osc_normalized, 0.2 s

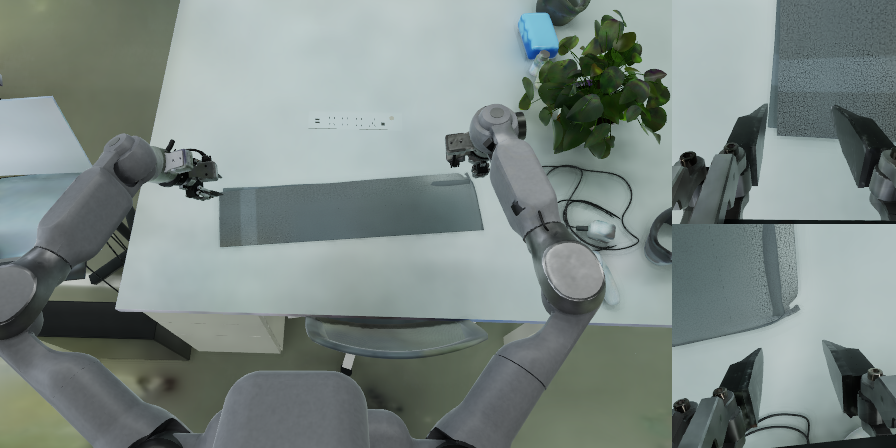R 712 -381 141, 28 -13 -95, 96 13 26, 43. L 634 270 145, 29 -39 -87, -96 -13 -26, 43. Camera 38 -41 1268, 40 1 -91, 3 -100 0

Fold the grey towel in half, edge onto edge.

done
